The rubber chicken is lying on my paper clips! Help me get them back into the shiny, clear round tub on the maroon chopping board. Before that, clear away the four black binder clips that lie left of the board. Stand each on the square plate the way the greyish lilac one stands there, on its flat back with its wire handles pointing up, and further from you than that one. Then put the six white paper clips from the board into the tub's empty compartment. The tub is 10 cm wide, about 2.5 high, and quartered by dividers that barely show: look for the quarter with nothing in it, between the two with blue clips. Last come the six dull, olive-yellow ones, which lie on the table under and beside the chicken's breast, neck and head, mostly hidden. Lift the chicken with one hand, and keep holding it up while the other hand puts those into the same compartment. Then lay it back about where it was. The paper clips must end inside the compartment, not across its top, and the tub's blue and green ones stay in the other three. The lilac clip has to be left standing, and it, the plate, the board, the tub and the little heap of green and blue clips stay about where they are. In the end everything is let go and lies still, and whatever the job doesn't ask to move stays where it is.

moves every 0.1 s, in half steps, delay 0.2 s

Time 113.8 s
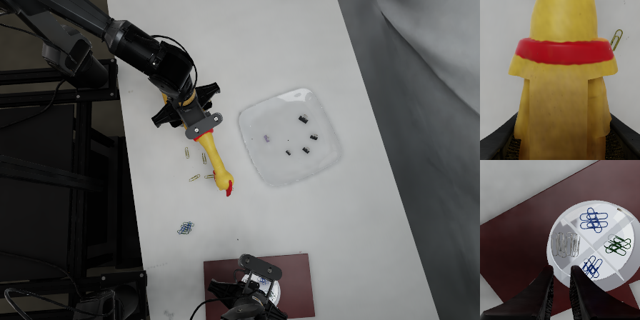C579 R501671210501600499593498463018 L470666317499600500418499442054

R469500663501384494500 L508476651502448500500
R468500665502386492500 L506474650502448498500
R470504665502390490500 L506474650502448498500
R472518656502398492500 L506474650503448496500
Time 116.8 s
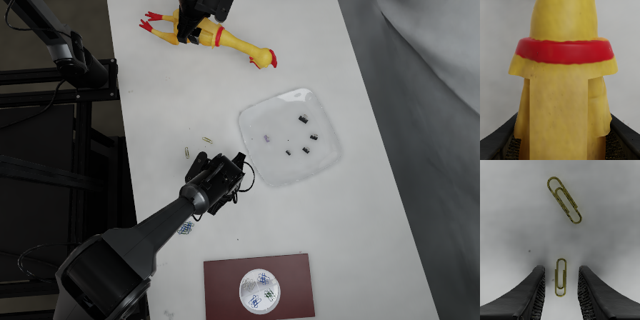C579 R490689270501600500547500588025 L473661366500600500467500406054

R499504496
R498504498
R498504498
R498504498500500500476
R498502498500500500476
R500502498500500500489
R500502500500500500495
R500502500500500500495
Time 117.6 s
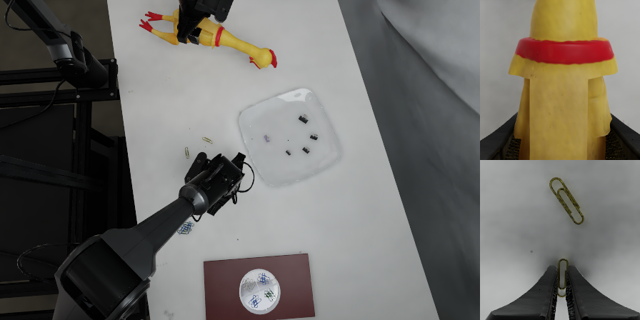C579 R490689270500600500547500588007 L473661366500600500467500406054

R500502500500500500495
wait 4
R503476484502510498494
R508450471503520496494
R514430444505542495494
R522418423507560493494
R527436389504580499494
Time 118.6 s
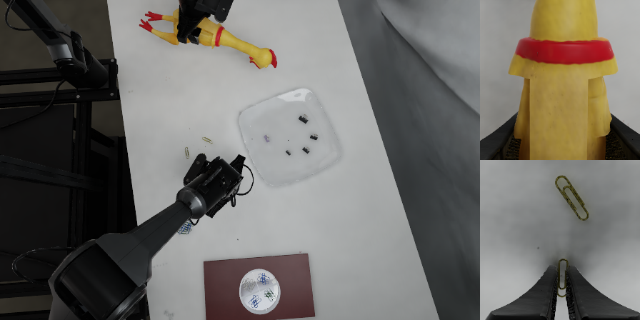C579 R490685267502600502554497584007 L473661366500600500467500406054

R529456367502592502494
R532474355499600506494
R530484351498602508494
R530486353498604508494
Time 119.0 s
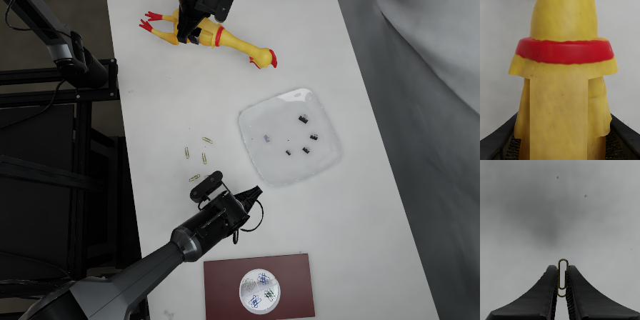C579 R495678248504600503587495550007 L473661366500600500467500406054

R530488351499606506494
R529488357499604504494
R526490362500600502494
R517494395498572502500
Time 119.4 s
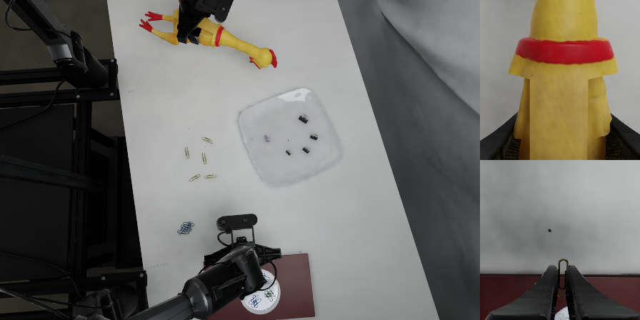C579 R501678224501600501600499493002 L473661366500600500467500406054

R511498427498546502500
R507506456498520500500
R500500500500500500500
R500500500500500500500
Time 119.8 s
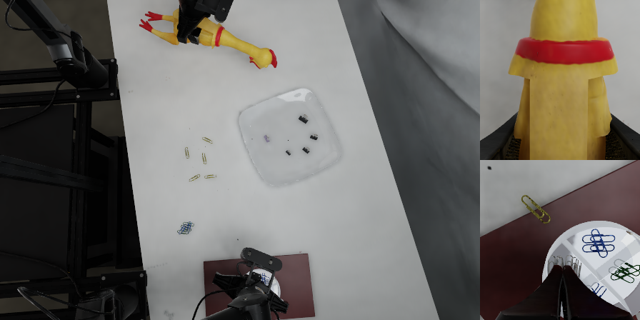C579 R503679211500600500592500461000 L473661366500600500467500406054

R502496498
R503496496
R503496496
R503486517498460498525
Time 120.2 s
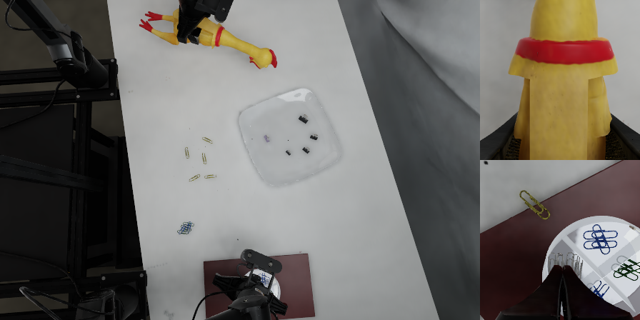C579 R503680211500600500592500461000 L473661366500600500467500406054

R501478535497420495525
R502478551497388495517
R504478558497378495500
R505500554496398497500
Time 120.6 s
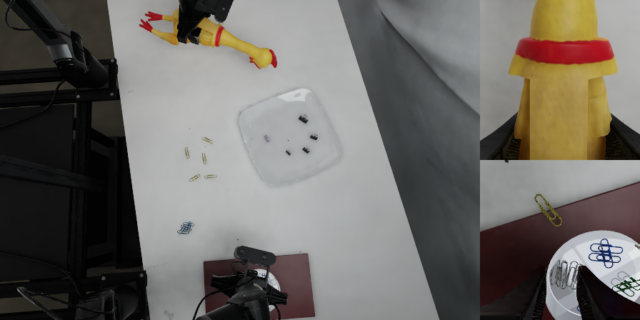C579 R502679215501600500600499493025 L473661366500600500467500406054

R505524548498420500500
R505524527498454500500
R509510514498476498500
R507498506500490498500
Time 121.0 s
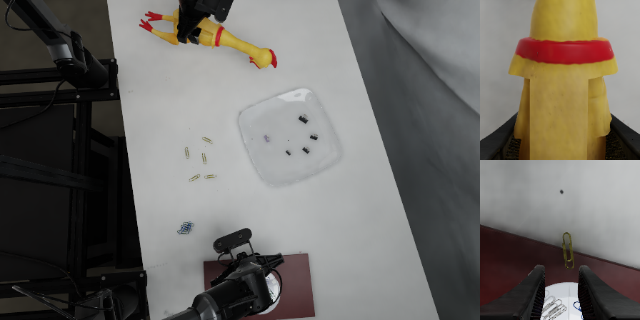C579 R502682223500600500592500540025 L473661366500600500467500406054

R506494501
R506494501
R506494501
R506494501
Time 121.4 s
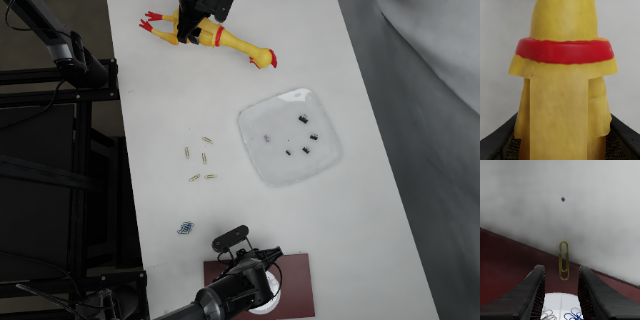C579 R502683223500600500590500544025 L473661366500600500467500406054

R506494501
R504496501
hold
hold
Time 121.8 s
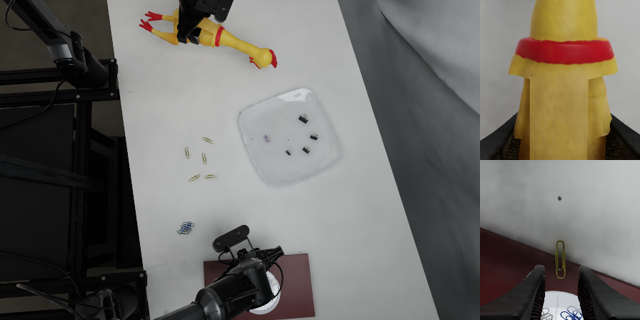C579 R503682224501600500590499544025 L473661366500600500467500406054

hold
R496510499498498500500
R494520501498496500500
R494526501
R492530500500496502500
R492530498
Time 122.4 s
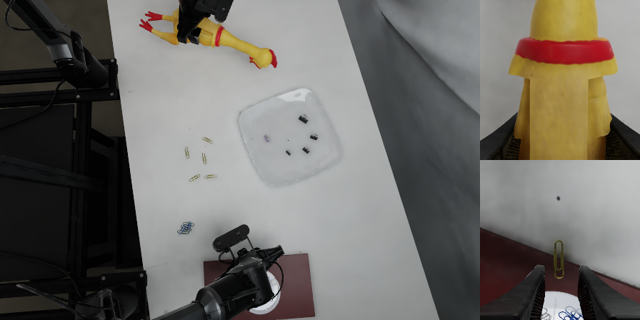C579 R503683224502600500589499545025 L473661366500600500467500406054

R492528498
R492520498
R492514498
R492510498
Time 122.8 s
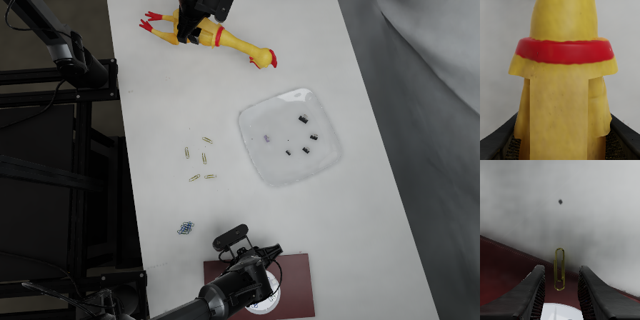C579 R503687224501600500589499547025 L473661366500600500467500406054

R492508498
R492508498
R492508498
R494506499500500502476
R496504499500500500476
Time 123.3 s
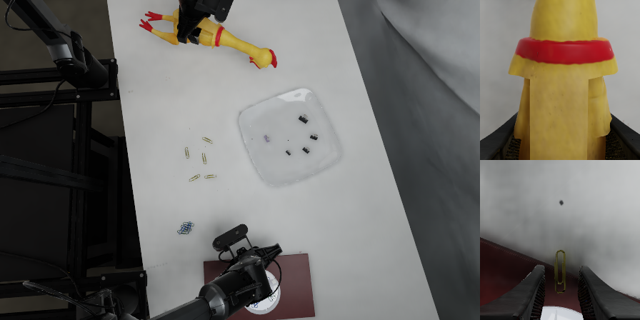C579 R502687224501600500589499547025 L473661366500600500467500406054

R498502500500500500489
R500500500500500500494
R500500500500500500494
R500500500500500500494
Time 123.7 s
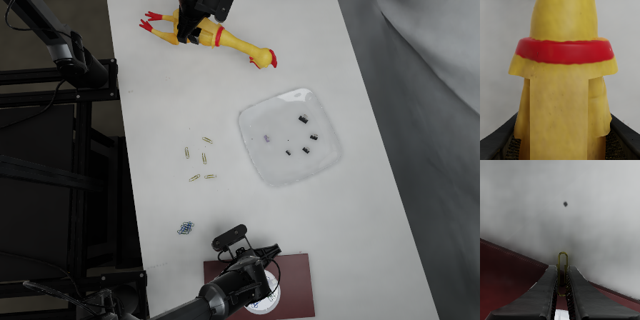C579 R502688224501600500588499547007 L473661366500600500467500406054

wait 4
R500478500500504498494
R500456500500508498494
R500436488503540495494
R501424476504570493494
R506440452503596496494
R506462430504610501494
R507482418503610505494
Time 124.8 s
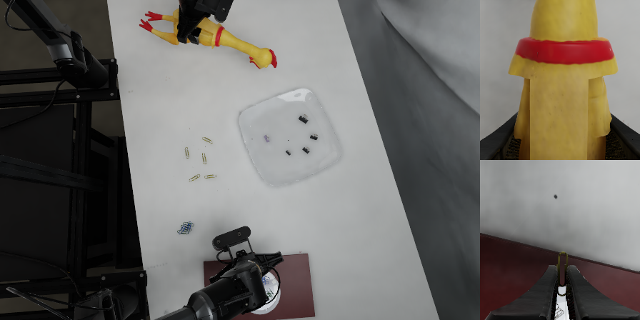C579 R502679221504600501598496520007 L473661366500600500467500406054

R509490418501604506494
R505506446501570504494
R504520472500536502494
R504518491500512500494
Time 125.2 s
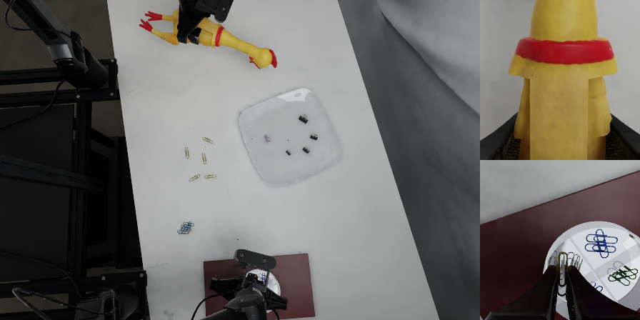C579 R503678209501600500593499464007 L473661366500600500467500406054

R503510495
R505500495
R505498497
R503498496
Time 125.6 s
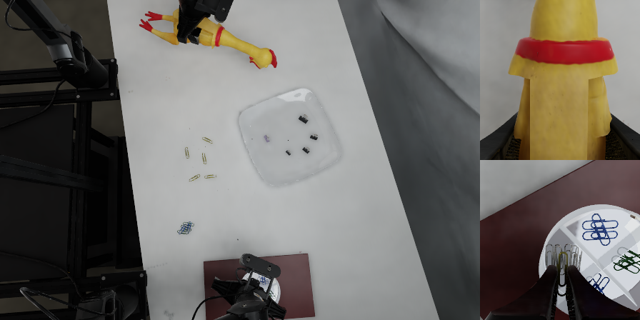C579 R502681208500600500592500461007 L473661366500600500467500406054

R503498496
R503498496
R503498496
R502498498
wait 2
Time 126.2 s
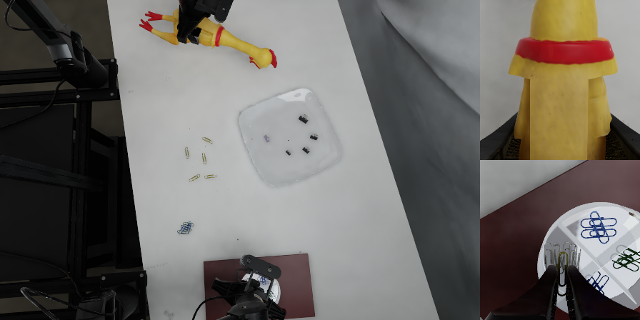C579 R502681208500600500591500459007 L473661366500600500467500406054

hold
R502498500500500500514
R502498500500500500507
hold
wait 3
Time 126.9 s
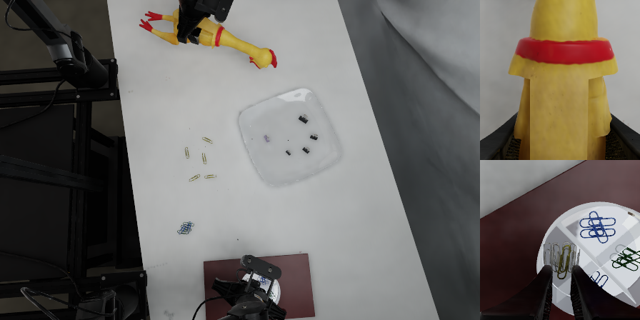C579 R503680208501600500591499459014 L473661366500600500467500406054

hold
R491488516500504500500
R481478533500510502500
R459478571500518502500
R436486603499524504500
R420494622501528504500
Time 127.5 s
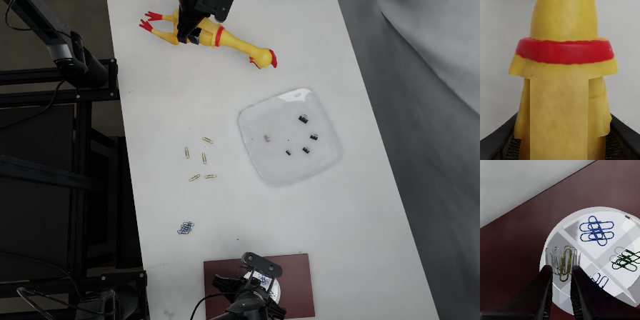C579 R502678212502600500589498455014 L473661366500600500467500406054

R413500625501530504500
R413502625502530502500
R415502626502530500500
R417500626504530501500
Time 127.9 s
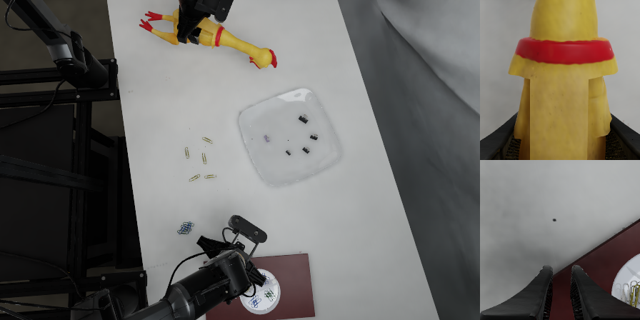C579 R490677233501600499582499442014 L473661366500600500467500406054

R418500624504532499500
R421504627506534499500
R423510629506538499500
R437518610506536501510
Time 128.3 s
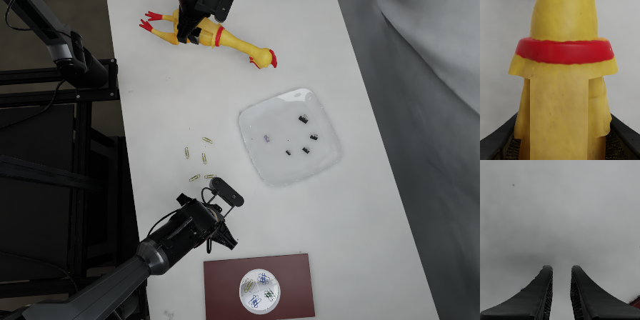C579 R477678253502600500572499430014 L473661366500600500467500406054

R447524591504532503510
R459530573501528504505
R463534564499528504500
R473524543499520504500
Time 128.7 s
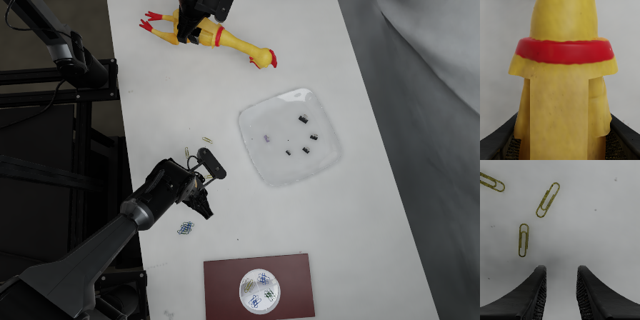C579 R468681269502600500558499419023 L473661366500600500467500406054

R485512523502510502500
R492502511
R494500507
R495500505
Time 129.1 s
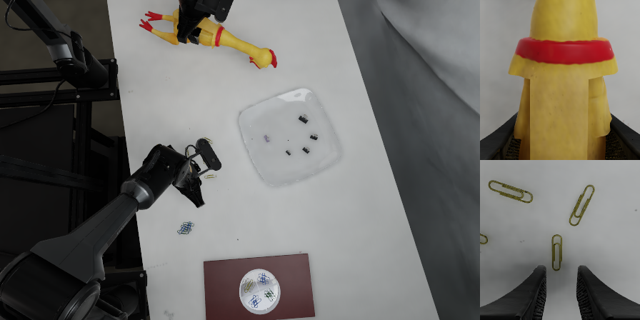C579 R465684274501600499551499414023 L473661366500600500467500406054

R495500505
R497500504
hold
hold
hold
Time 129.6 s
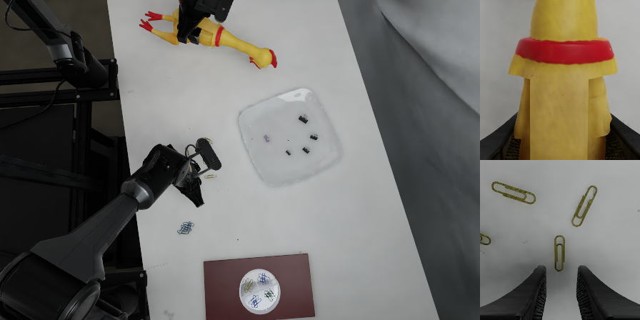C579 R465684275500600500550500414023 L473661366500600500467500406054

R507508506
R514516511498496500500
R512522511
R509522508
R505520503
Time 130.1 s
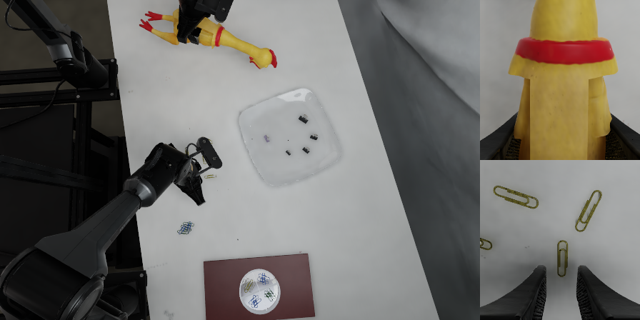C579 R466686276500600500552500414023 L473661366500600500467500406054

R504520501
R504514499
R503508496
R501504494
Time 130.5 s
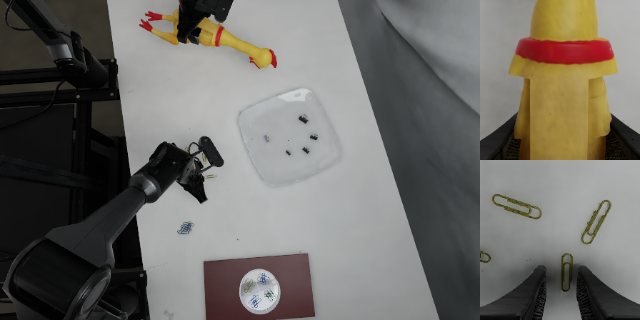C579 R466689277500600500552500414023 L473661366500600500467500406054

R499504494
R501504494
R501504494
R499504494498498500478
R501502494500498500478
R501502494500500500491
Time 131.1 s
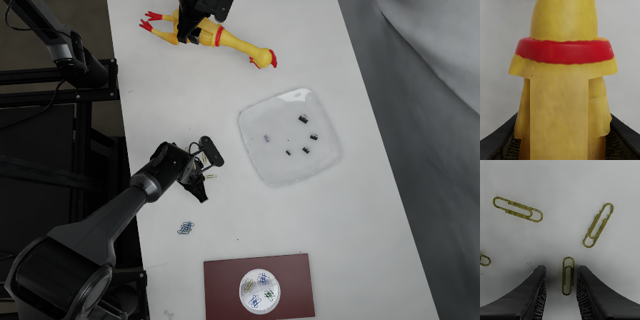C579 R466689277500600500552500415010 L473661366500600500467500406054

R501502496500500500495
R501502496498500500495
R501502496498500500494
R501502496
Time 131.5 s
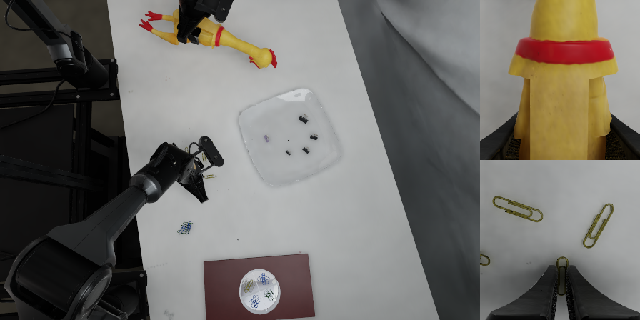C579 R467689277501600500553500415007 L473661366500600500467500406054

R501502496
R499502496
R501502496
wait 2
R508472481502492498494
R516444462505482497494
R534430431505468495494
R551426412506458493494
R562450384501454496494
R570470369496456499494
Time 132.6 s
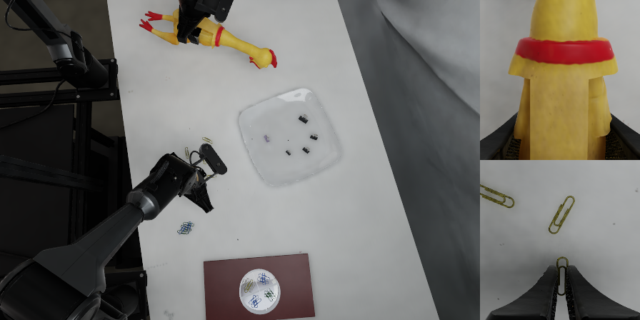C579 R472682266503600502563500422007 L473661366500600500467500406054

R571484361496458501494
R573486360496460501494
R573486360498462502494
R575486360498464500494
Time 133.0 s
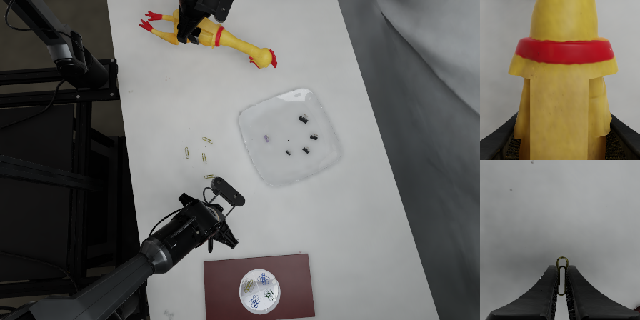C579 R484679243501600500578499437007 L473661366500600500467500406054

R575488362500464500494
R577488363500464498494
R564498399501472496494
R549508430501480496494
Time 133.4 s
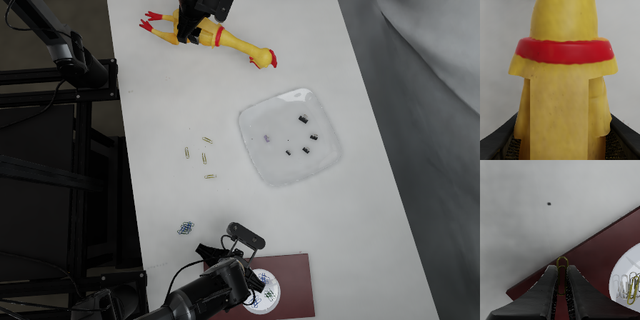C579 R495679218500600499587500451007 L473661366500600500467500406054

R533506470503488496494
R526498493503494495494
R524490505504496493494
R523488509504498493494
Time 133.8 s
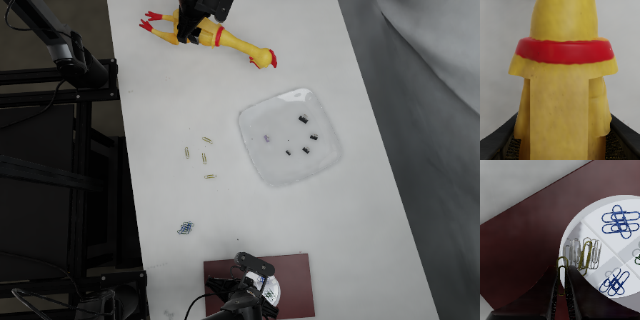C579 R498681208497600498591502459007 L473661366500600500467500406054

R521490508503498495494
R521488508503500495494
R517492508
R509496508
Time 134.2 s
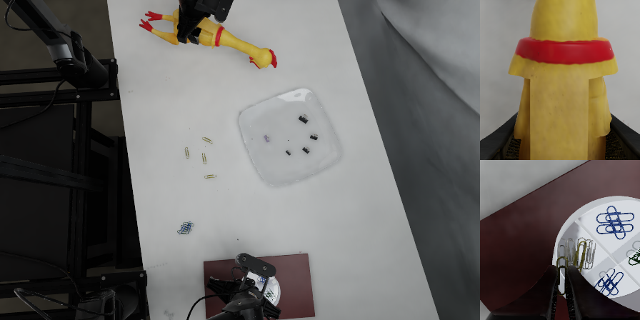C579 R500681208499600498592500460007 L473661366500600500467500406054

R503498505
hold
hold
hold
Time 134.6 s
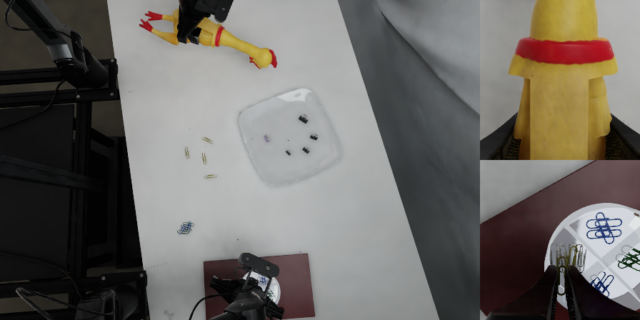C579 R501680209500600499591499459007 L473661366500600500467500406054

hold
R498500502500498500514
R500500500500500500508
hold
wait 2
